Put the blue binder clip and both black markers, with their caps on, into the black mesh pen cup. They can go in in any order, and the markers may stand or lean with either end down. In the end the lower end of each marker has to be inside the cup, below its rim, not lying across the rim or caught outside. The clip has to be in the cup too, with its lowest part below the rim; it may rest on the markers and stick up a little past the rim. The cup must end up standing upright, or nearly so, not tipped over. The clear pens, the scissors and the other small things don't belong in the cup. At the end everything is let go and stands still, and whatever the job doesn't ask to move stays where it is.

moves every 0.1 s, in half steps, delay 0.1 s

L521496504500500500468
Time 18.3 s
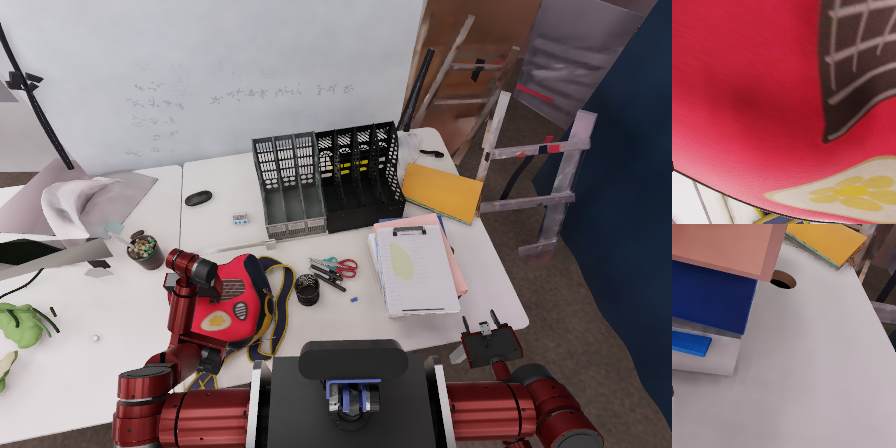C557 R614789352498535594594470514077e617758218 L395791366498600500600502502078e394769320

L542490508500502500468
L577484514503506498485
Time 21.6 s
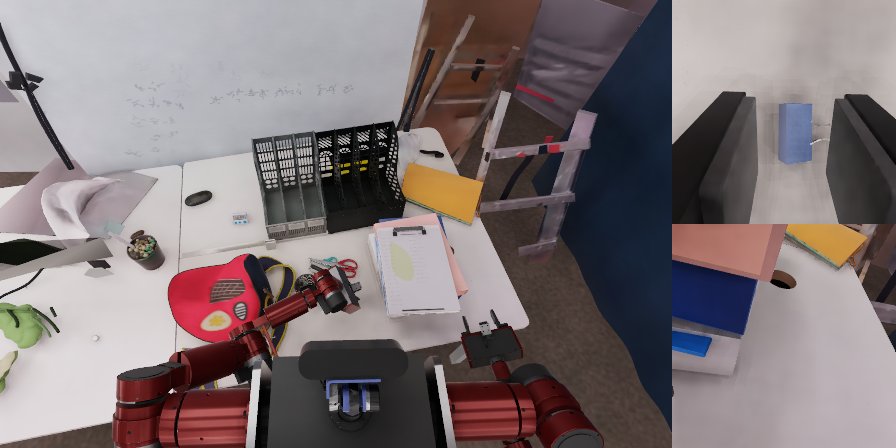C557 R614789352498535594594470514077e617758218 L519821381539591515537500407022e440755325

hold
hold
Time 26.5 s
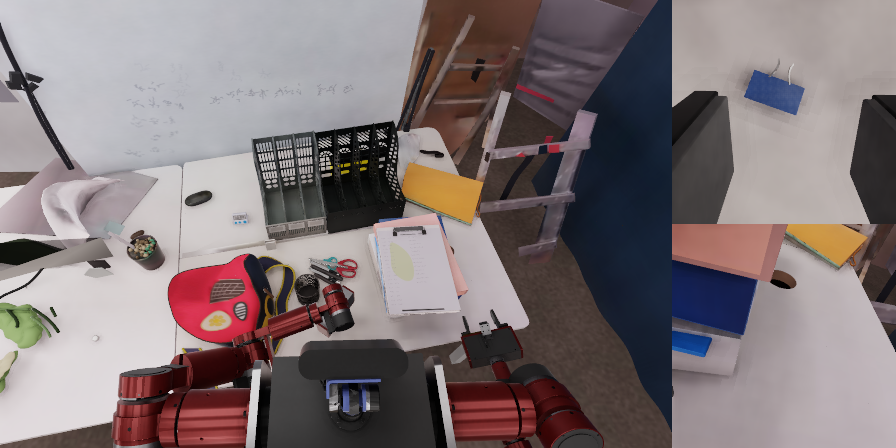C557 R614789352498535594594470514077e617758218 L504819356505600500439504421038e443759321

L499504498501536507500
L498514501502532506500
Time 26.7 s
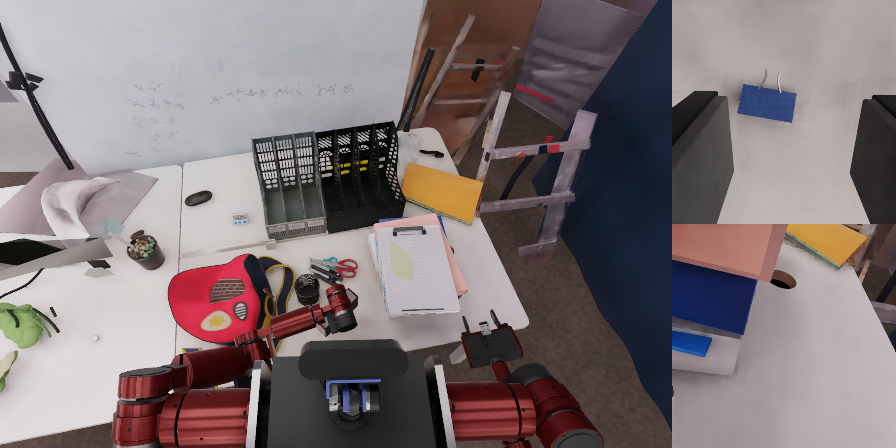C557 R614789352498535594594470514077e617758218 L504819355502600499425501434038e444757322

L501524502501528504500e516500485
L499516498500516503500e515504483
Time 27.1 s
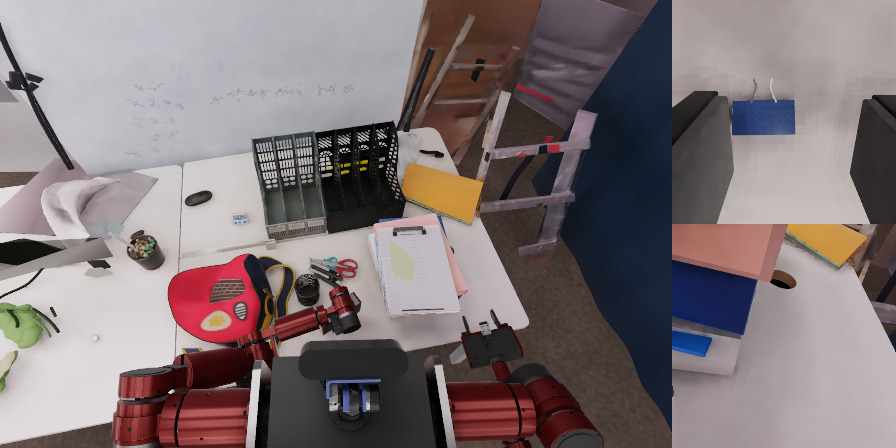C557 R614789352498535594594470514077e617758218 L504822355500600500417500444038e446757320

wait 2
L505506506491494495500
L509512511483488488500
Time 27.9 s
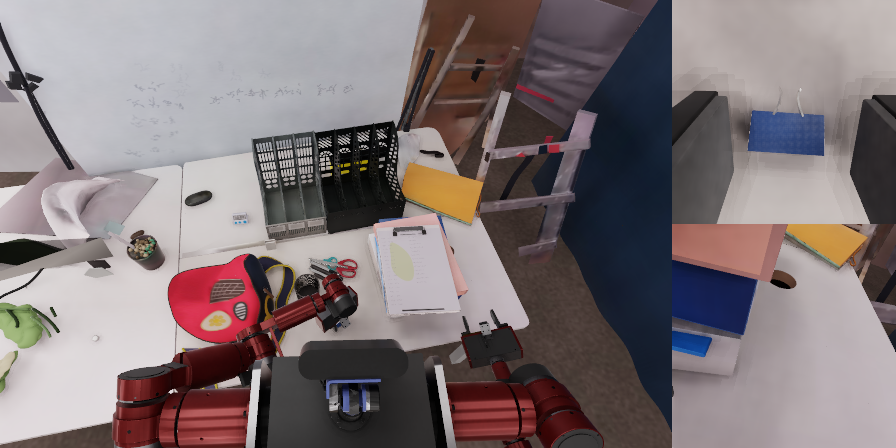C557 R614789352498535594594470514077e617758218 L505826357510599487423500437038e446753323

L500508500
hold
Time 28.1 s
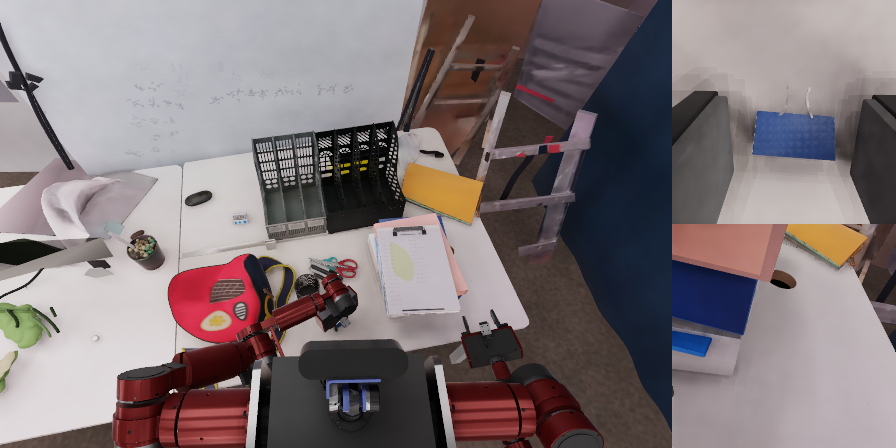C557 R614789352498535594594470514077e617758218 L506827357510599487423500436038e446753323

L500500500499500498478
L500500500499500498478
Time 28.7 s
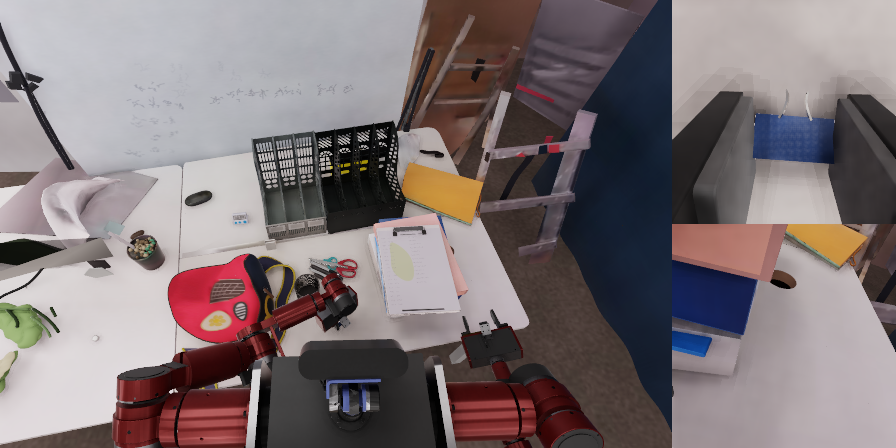C557 R614789352498535594594470514077e617758218 L506827357511599487423500436024e446753324

hold
hold
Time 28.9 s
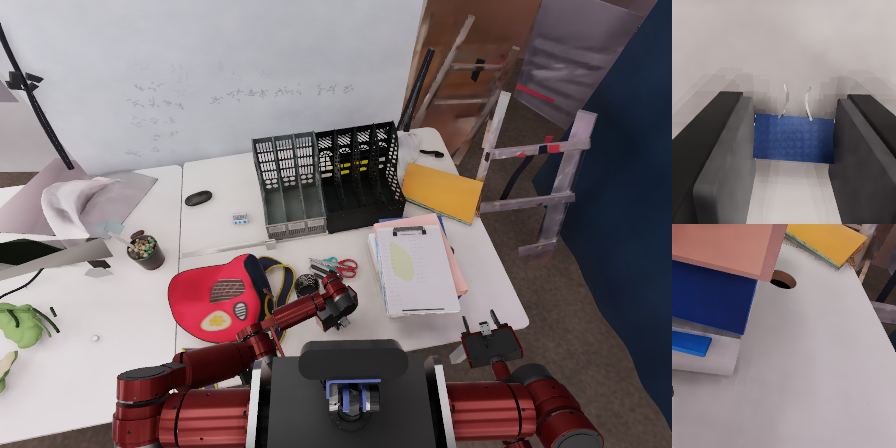C557 R614789352498535594594470514077e617758218 L506827357511599487423500436024e446753324

L498476501
L495450504
L480422526501482502490
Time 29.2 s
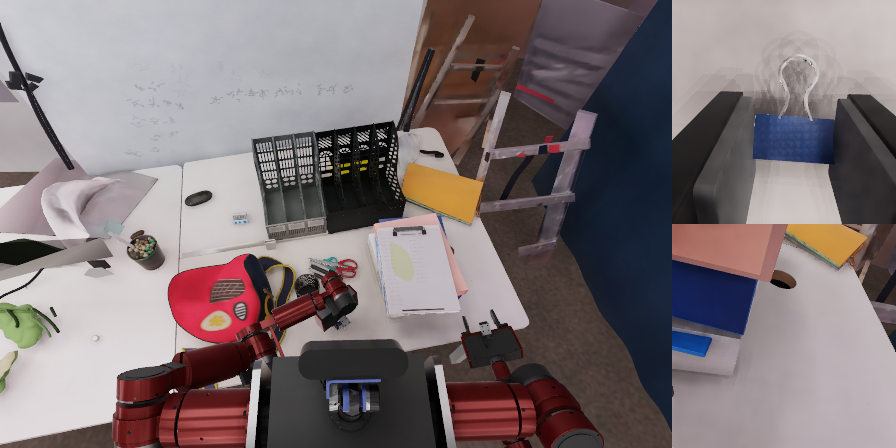C557 R614789352498535594594470514077e617758218 L505824357511599486423500436024e446753324

L461402545501464502490
L450402559503456500490
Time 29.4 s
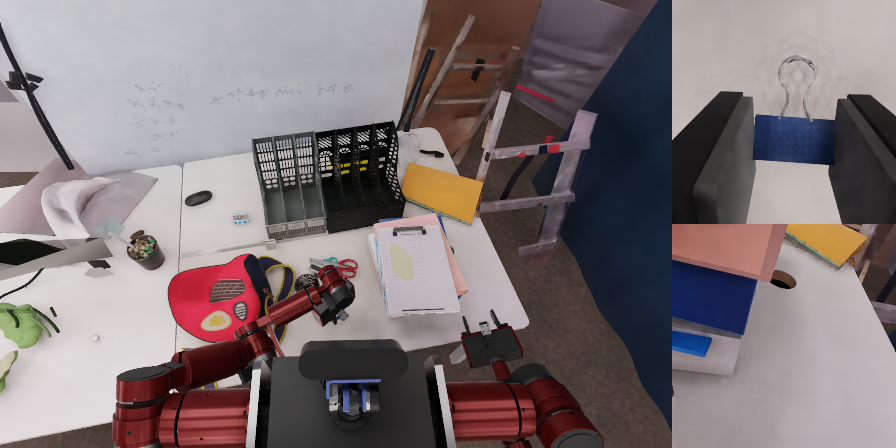C557 R614789352498535594594470514077e617758218 L502814361511599487430499429024e444752325

L440406567504450502490e459476542
L430436577505442504490e450478544
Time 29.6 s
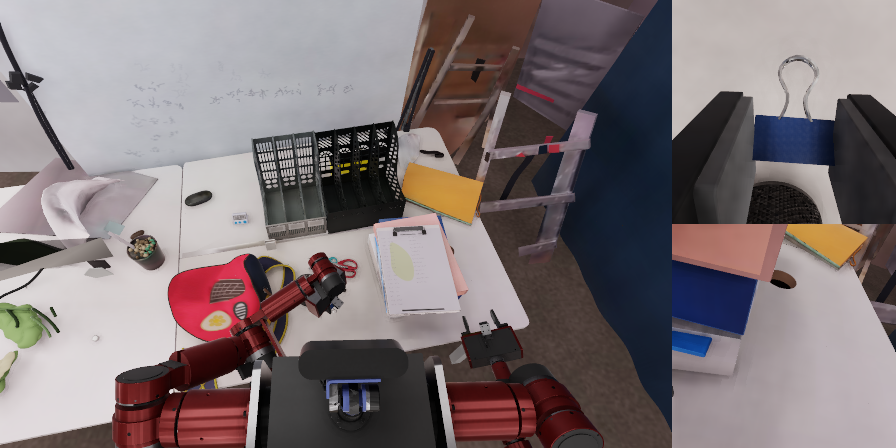C557 R614789352498535594594470514077e617758218 L496804367512599490444499417024e441751328

L419466591505436506490
L437486566502450503490
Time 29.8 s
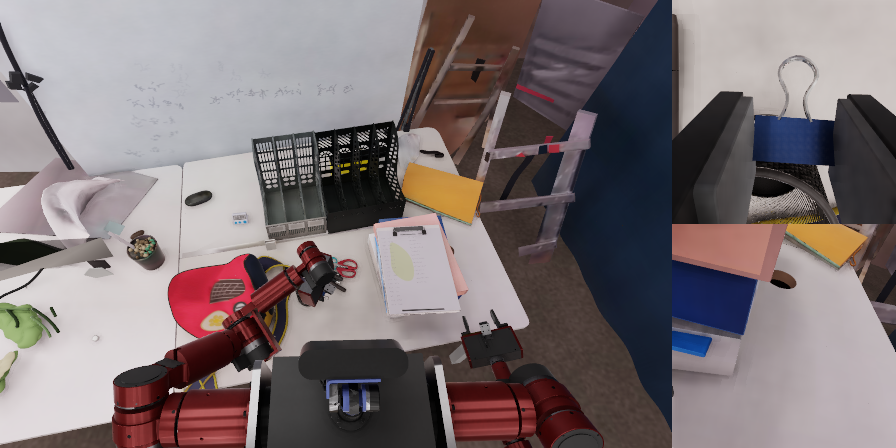C557 R614789352498535594594470514077e617758218 L488798376512599495465499406024e436749333

L457498546501468502490
L479502522501484502490
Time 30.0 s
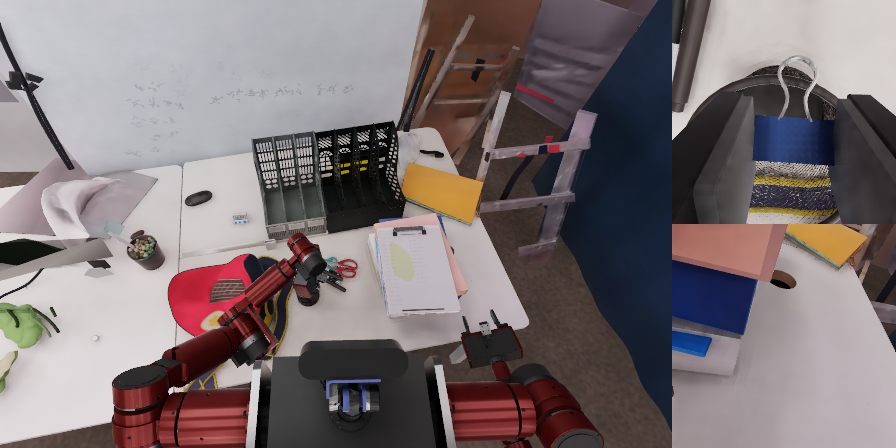C557 R614789352498535594594470514077e617758218 L481797383512599497483500401024e433748334

L494500505
Le492498506
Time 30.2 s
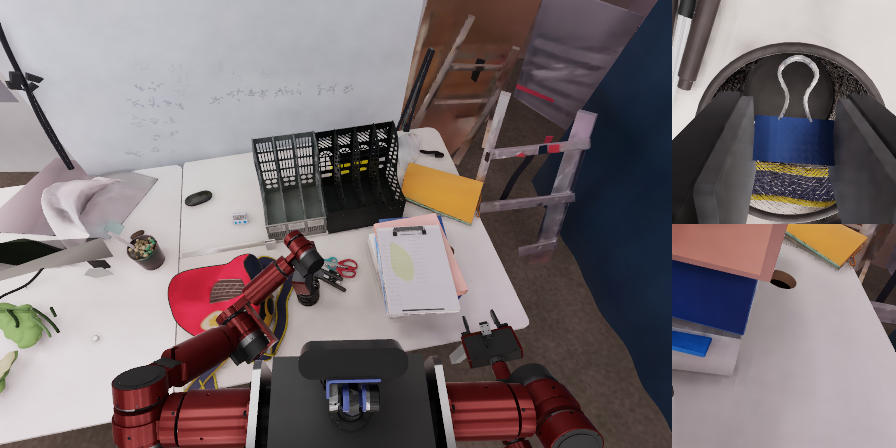C557 R614789352498535594594470514077e617758218 L481797384512599499485500401024e432748335

Le492496506
hold
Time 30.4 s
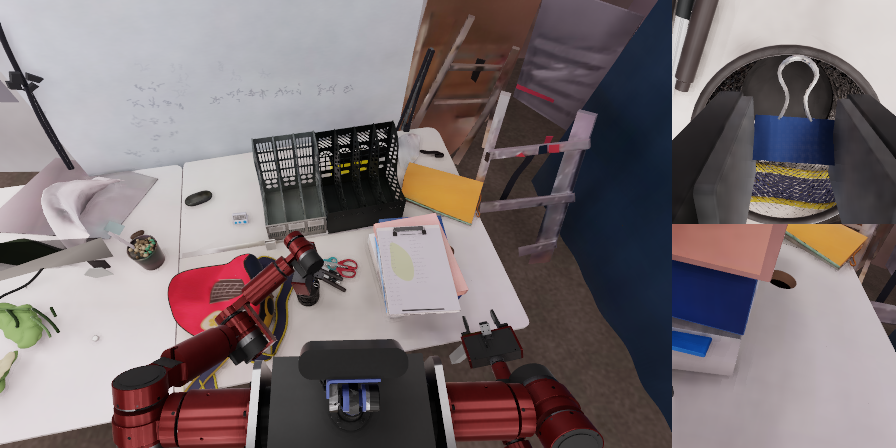C557 R614789352498535594594470514077e617758218 L481797383512599498485500401024e432748335

hold
hold
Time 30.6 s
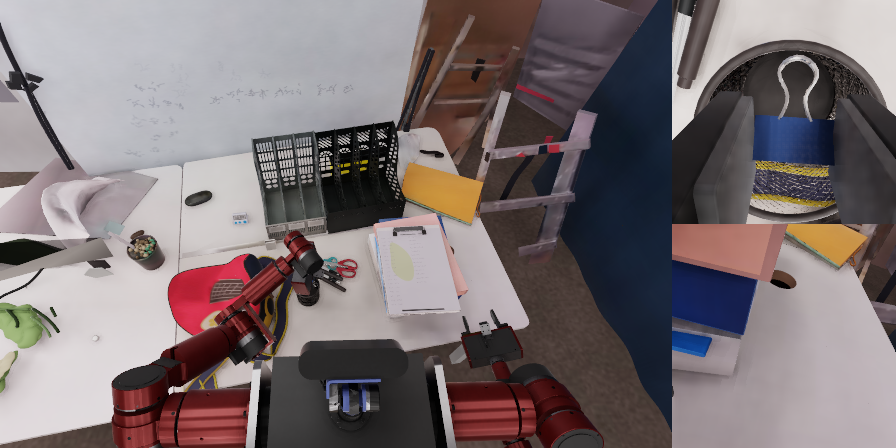C557 R614789352498535594594470514077e617758218 L480797384512599499485500401024e431748335

hold
hold
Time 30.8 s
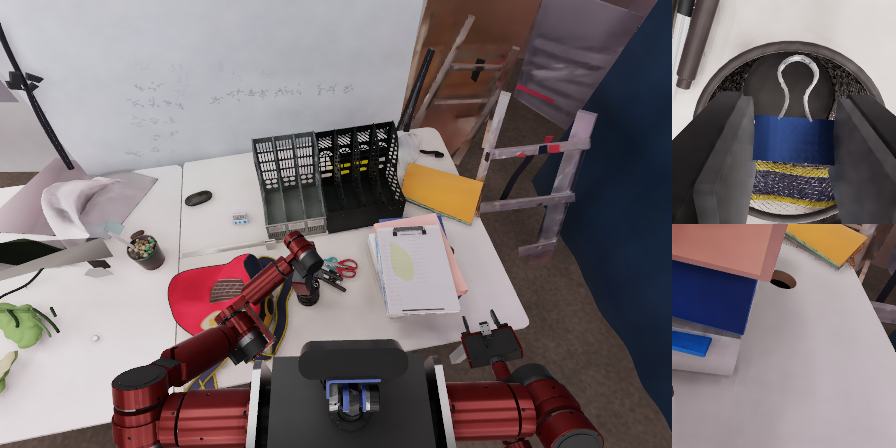C557 R614789352498535594594470514077e617758218 L480797384512599498485500401024e431748335

hold
L485514504
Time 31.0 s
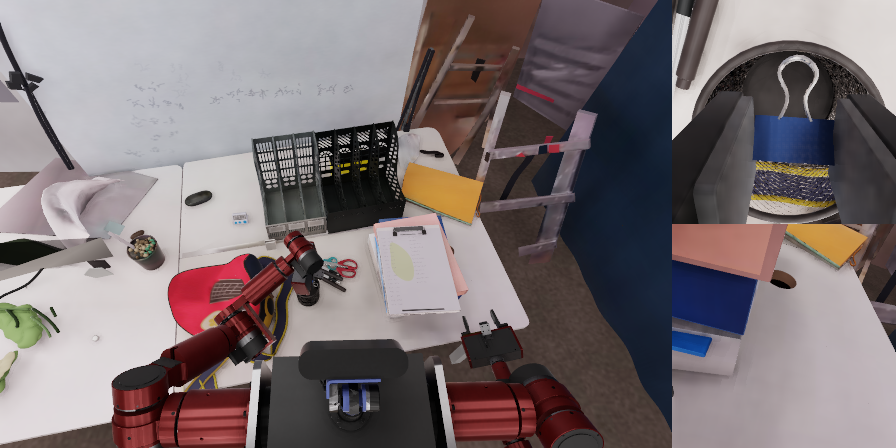C557 R614789352498535594594470514077e617758218 L480797384512599498485500401024e431748335

L469530506
L476550501
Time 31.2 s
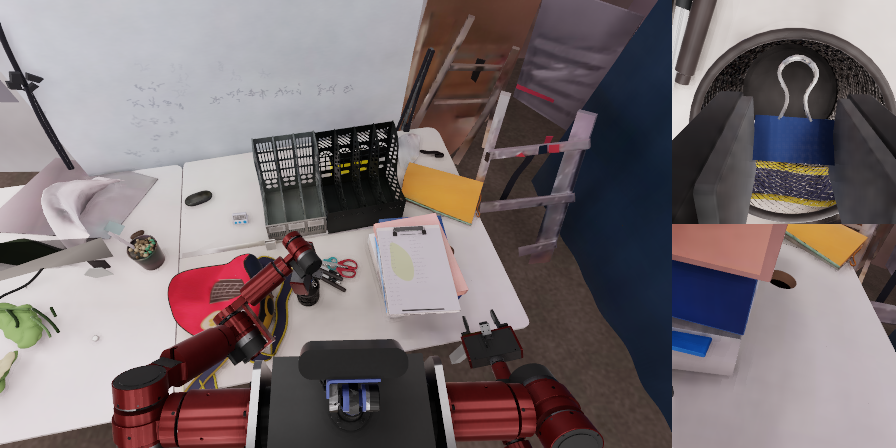C557 R614789352498535594594470514077e617758218 L478799384512599499485501401024e430749335

L492562499
L500562497
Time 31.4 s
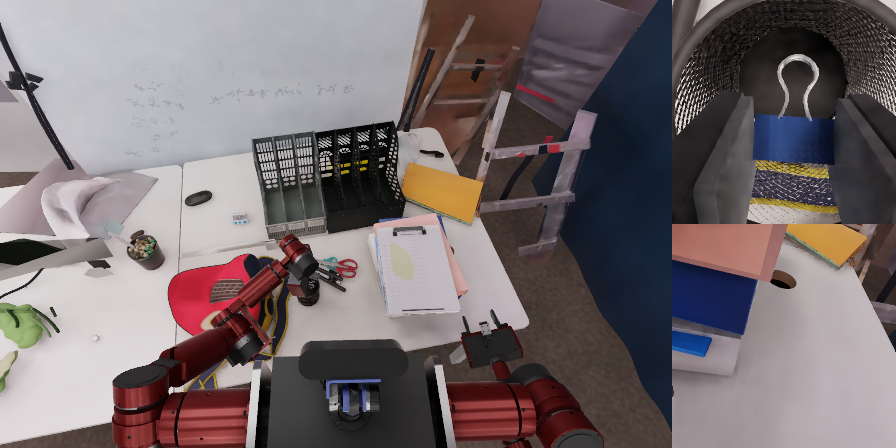C557 R614789352498535594594470514077e617758218 L477805385512599499485501401024e428752334

L502558496
L502544496
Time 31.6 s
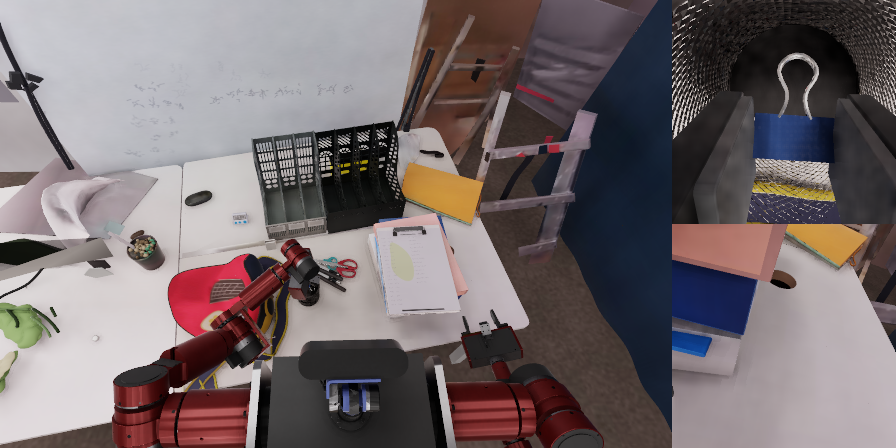C557 R614789352498535594594470514077e617758218 L477811385512599499485501401024e428753333

L502532496
L502516499497500500514
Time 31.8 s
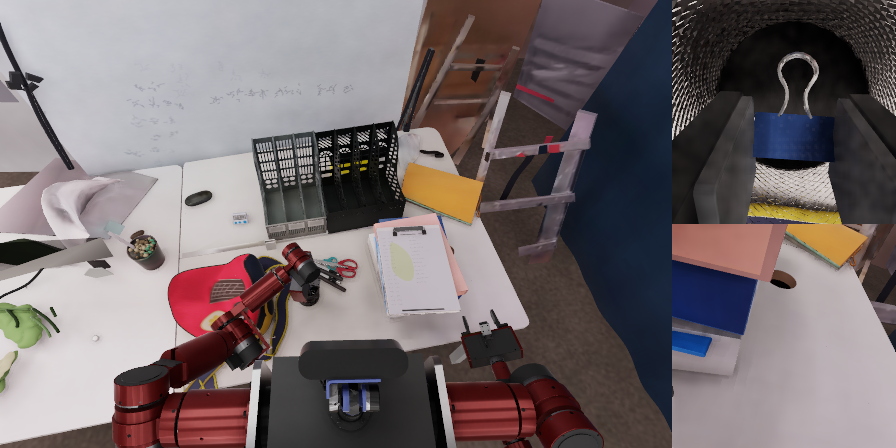C557 R614789352498535594594470514077e617758218 L477816384512599499486500401024e428754332

L502504499497500500507
hold
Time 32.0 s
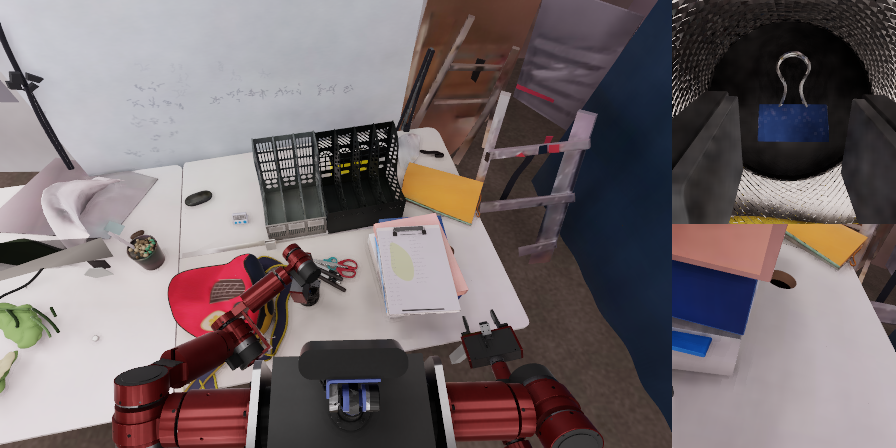C557 R614789352498535594594470514077e617758218 L477817384512599498486499401032e428754332

hold
hold
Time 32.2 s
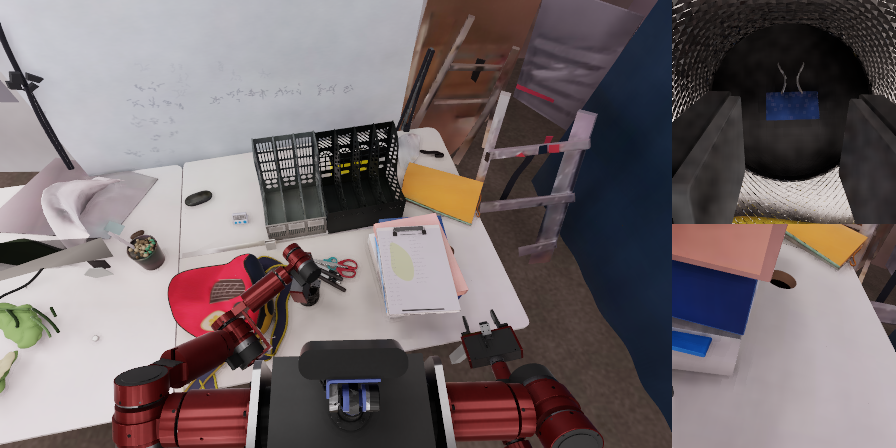C557 R614789352498535594594470514077e617758218 L477817384512599498486499401031e428754332

hold
L497478500
L496458501
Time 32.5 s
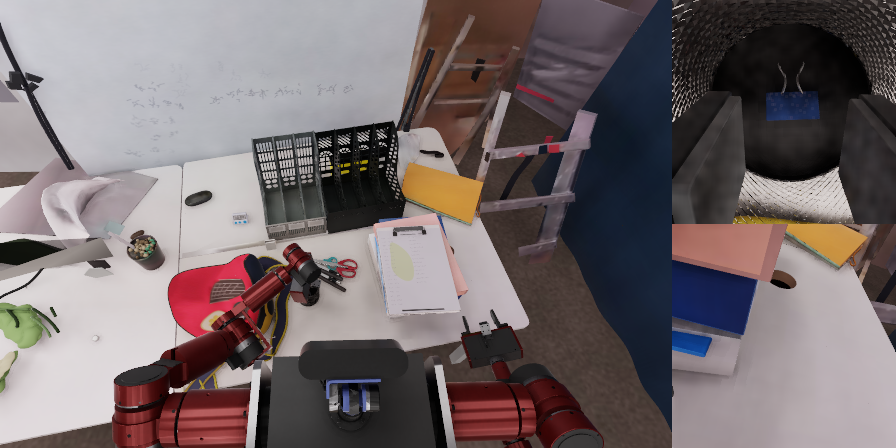C557 R614789352498535594594470514077e617758218 L477816384512599497485499401030e428754333

L492436503
L490420503
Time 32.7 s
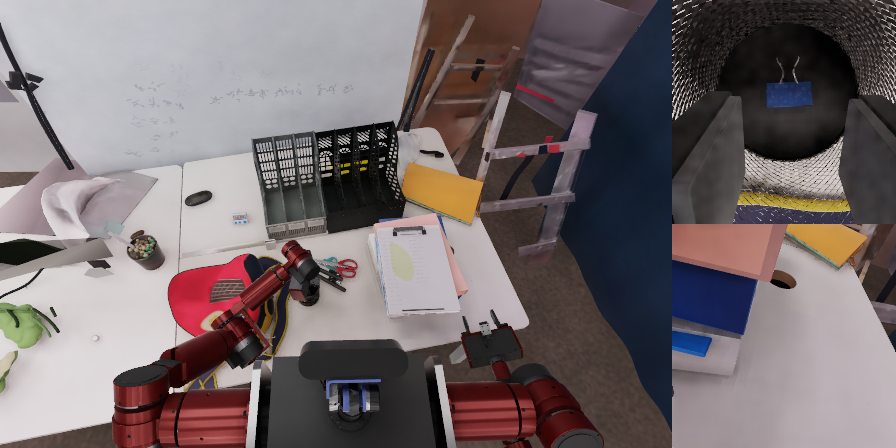C557 R614789352498535594594470514077e617758218 L477810384512599497485499401030e428753333

L523434507510510497494
L557450512516520495494
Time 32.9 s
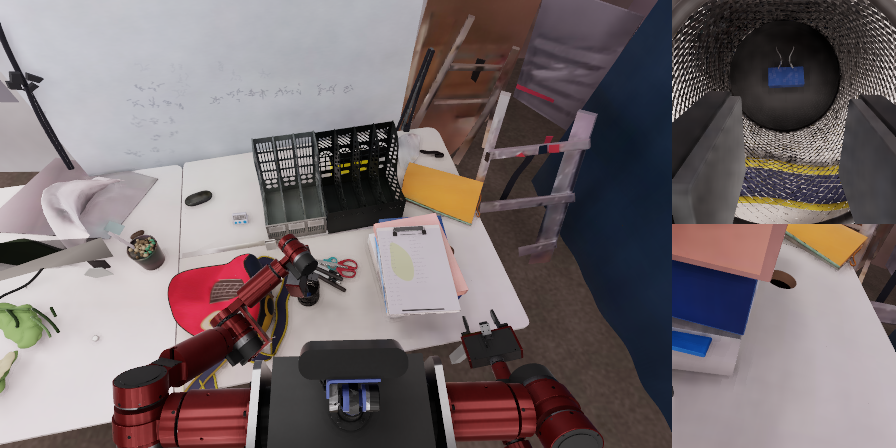C557 R614789352498535594594470514077e617758218 L477802384512599499484501401028e428751335

L589484510521530494500
L610514511527534492500
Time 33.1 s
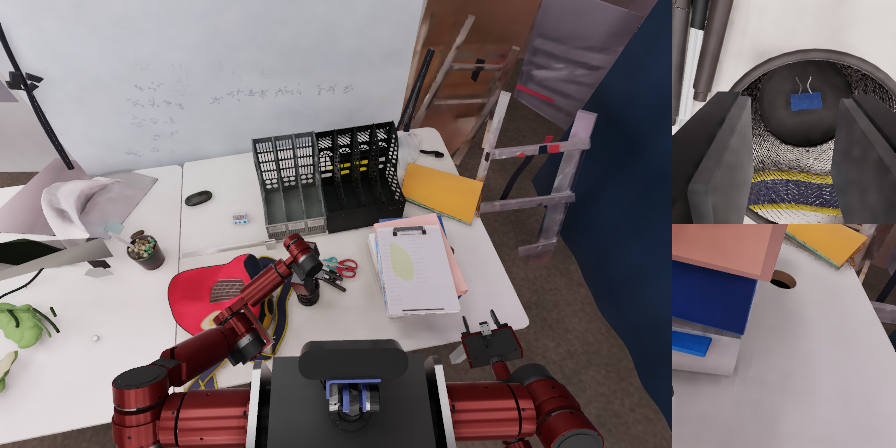C557 R614789352498535594594470514077e617758218 L484798386514599505475508404025e431749335

L602538504525532493500e530496490
L591552503521528494500e529498488
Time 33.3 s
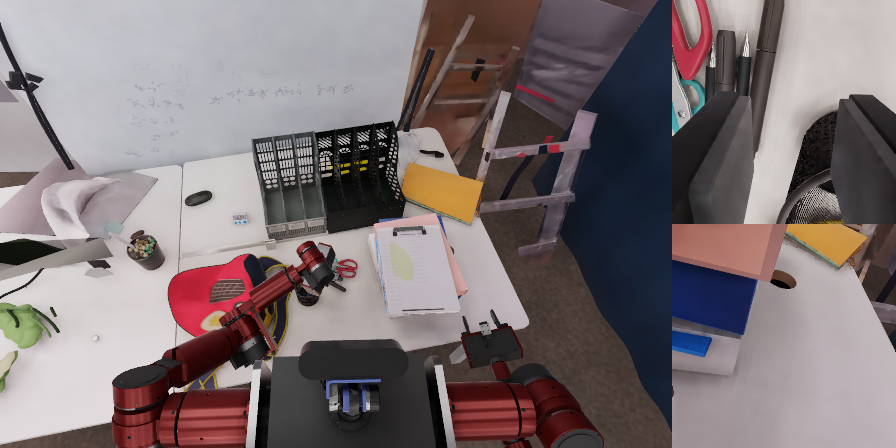C557 R614789352498535594594470514077e617758218 L497801387519597513463519409025e435748334

L557570502513520497500
L534582499507512499500
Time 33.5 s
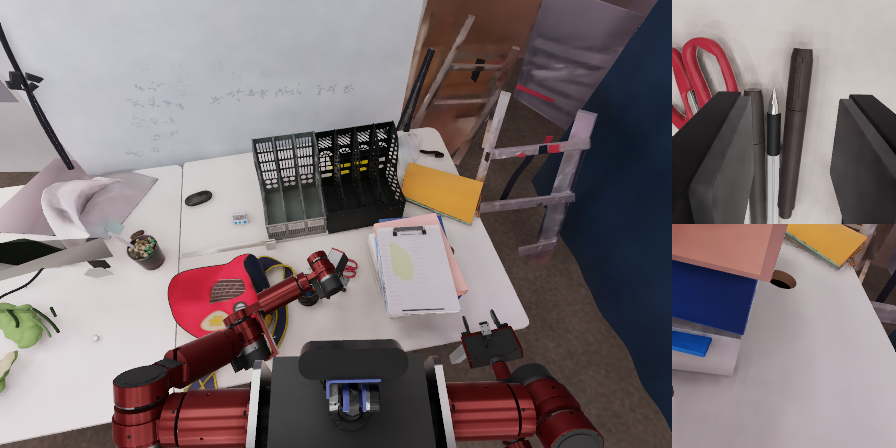C557 R614789352498535594594470514077e617758218 L505807388523596518455527415025e438748332

L518568497
L509548495500502500500
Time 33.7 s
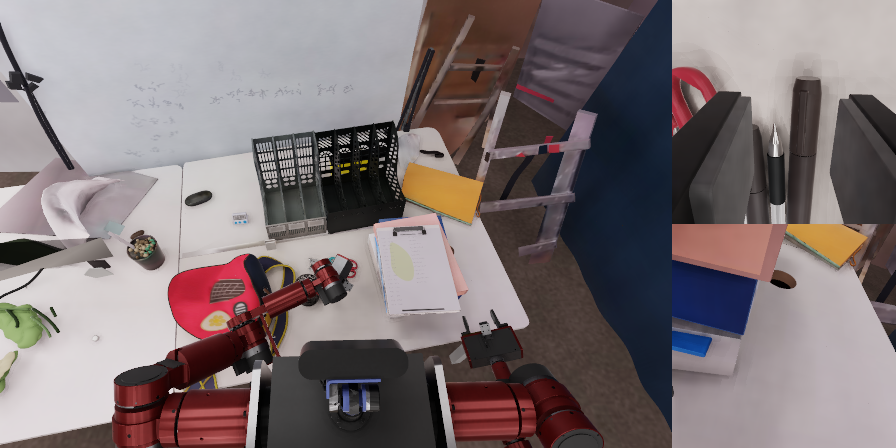C557 R614789352498535594594470514077e617758218 L508816388523595520452529417025e440749331

L504526499
L499506498
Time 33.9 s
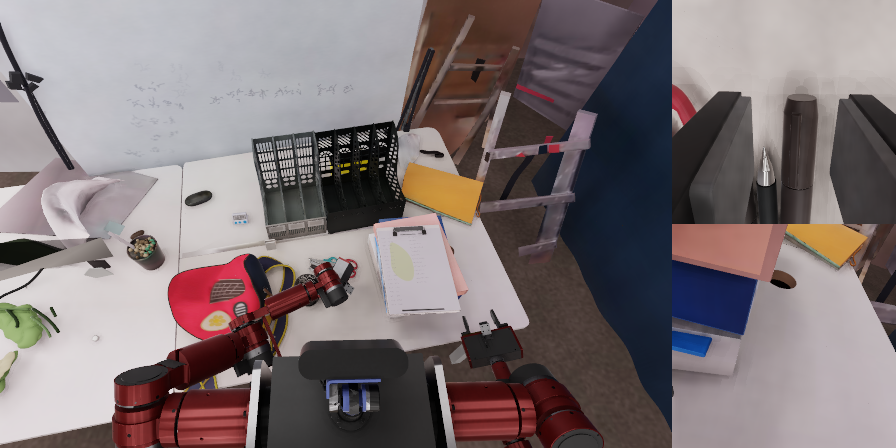C557 R614789352498535594594470514077e617758218 L509820388524595520452529417025e441749330

hold
hold
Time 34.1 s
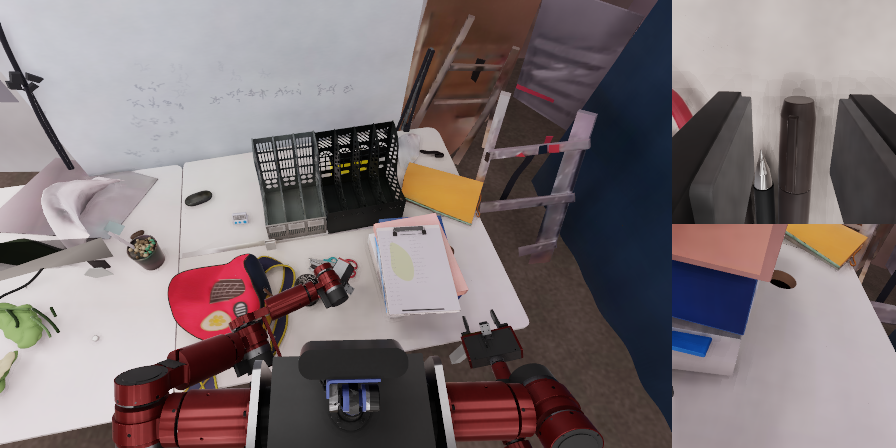C557 R614789352498535594594470514077e617758218 L509820388524595520452529417025e441749330

hold
L496518505500502500500
L494534512
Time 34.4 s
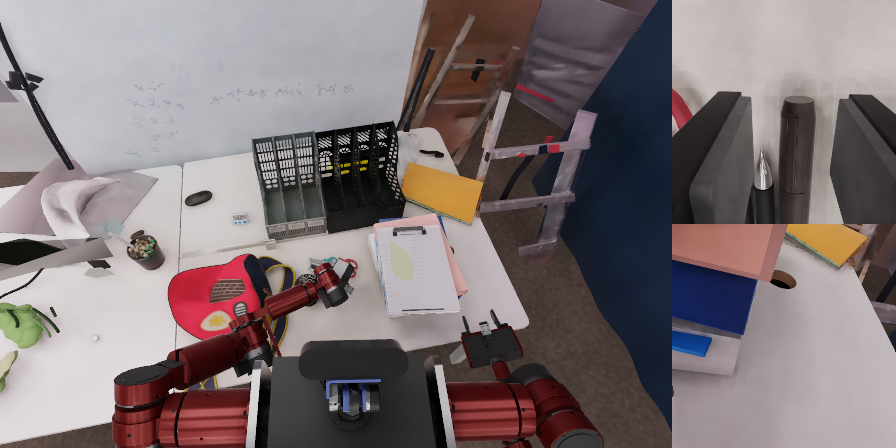C557 R614789352498535594594470514077e617758218 L509821388524595520451529418025e441749330

L497526510
L504516505
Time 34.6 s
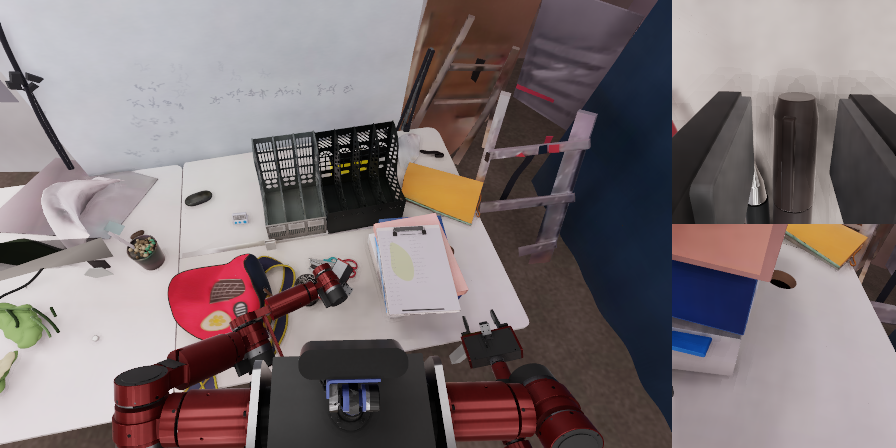C557 R614789352498535594594470514077e617758218 L509825390524595520451529418025e442748330

L504508502
hold
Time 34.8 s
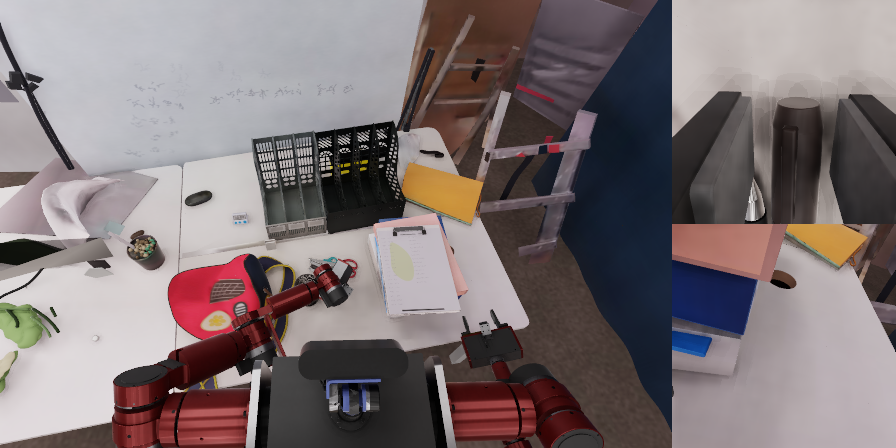C557 R614789352498535594594470514077e617758218 L509826390524595519451529418025e443746330

L500500500500502500486
L500500500500502500486
